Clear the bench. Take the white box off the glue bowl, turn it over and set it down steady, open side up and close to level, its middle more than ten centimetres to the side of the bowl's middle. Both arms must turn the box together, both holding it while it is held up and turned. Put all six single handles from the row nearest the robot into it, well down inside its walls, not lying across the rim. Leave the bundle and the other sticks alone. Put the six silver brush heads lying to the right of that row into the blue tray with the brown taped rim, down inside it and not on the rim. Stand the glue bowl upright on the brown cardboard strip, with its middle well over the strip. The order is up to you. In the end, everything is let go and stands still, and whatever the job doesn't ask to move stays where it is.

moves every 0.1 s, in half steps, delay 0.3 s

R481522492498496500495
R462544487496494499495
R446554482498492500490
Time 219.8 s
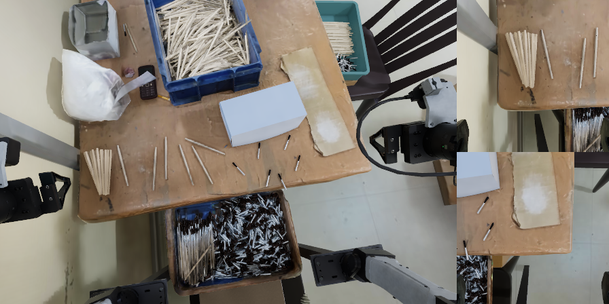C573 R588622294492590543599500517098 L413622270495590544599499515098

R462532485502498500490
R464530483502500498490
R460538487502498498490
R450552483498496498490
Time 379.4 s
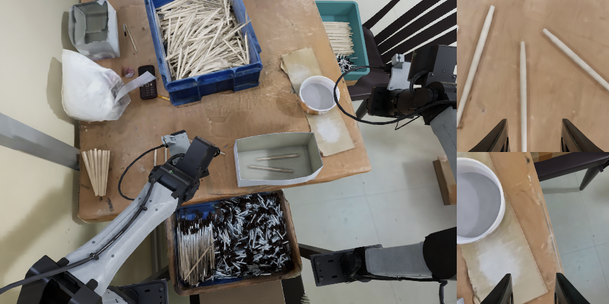C573 R601654329505589545599501487031 L473680296485588546594498534040

L487522506
L487518504
L485516503
L487512504
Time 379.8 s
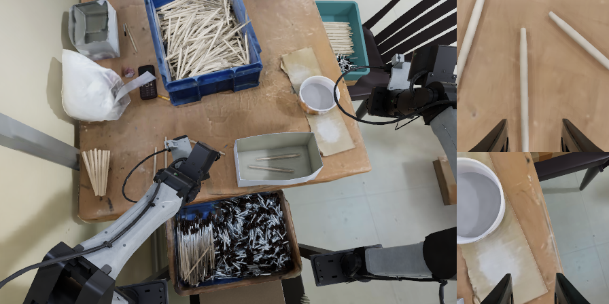C573 R601654329505589545599501487031 L473687295484588545594499534040

L487514506
L487516506
L487512504
L485506503
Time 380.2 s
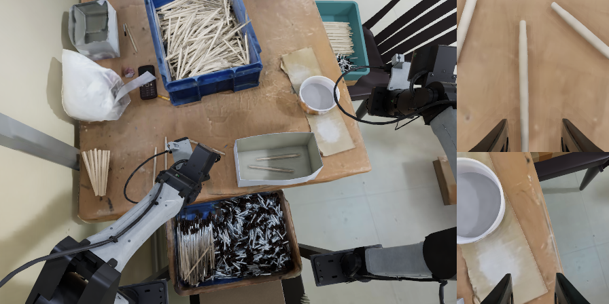C573 R601654329505589545599501487031 L473691295484588545594499534040

L485504503
L486506501
L486504501
L486504501
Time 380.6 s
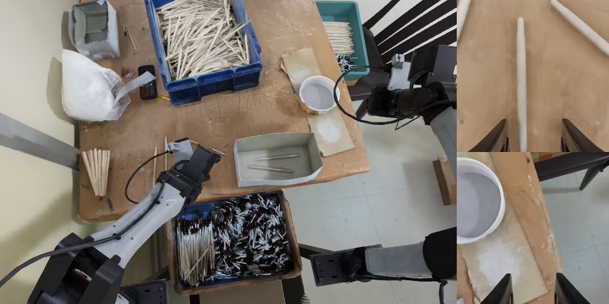C573 R601654329505589545599501487031 L473692295485588546594499534040

L486504501
L486504501
L486504501
L486504501
L486504501
L488504500
L490504498
L492504499
L492504499
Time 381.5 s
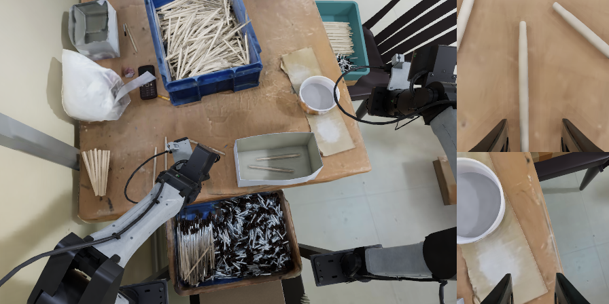C573 R601654329505589545599501487031 L472692296484587546594499535040

L492504499500500502495
L492504499500500502495
L494504497500500502490
L496504497498500500490
L501504496498500500490
L503504494498500498490
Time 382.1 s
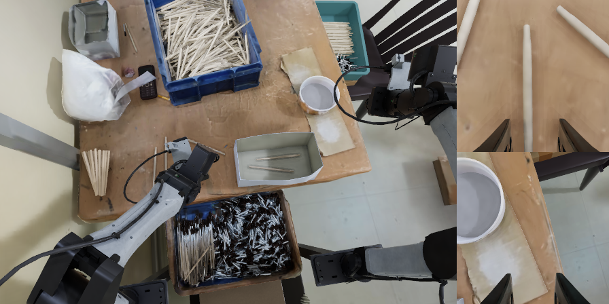C573 R601654329505589545599501487031 L471692296483587547594500535034

L503504494496500497490
L505504495496502497490
L507504495496502497492
L507504493496502497494
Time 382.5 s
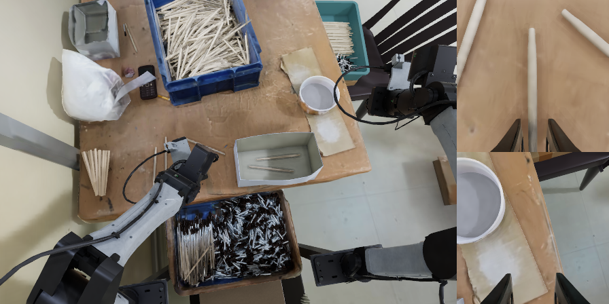C573 R601654329505589545599501487031 L470692296482586547593501535018

L509504494496502497495
L509504494497502495495
L509504494497502495495
L509504494497502495495
